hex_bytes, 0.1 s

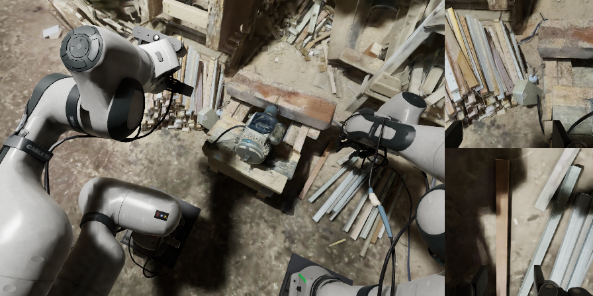R 507 915 292, -9 99 -14, 84 0 -54, 51. L -139 582 391, 18 89 42, 92 0 -40, 89. Camera 1093, 0 95 32, 100 0 0

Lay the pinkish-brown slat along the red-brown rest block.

8507D88897FB7D38086BE800800800800800800000
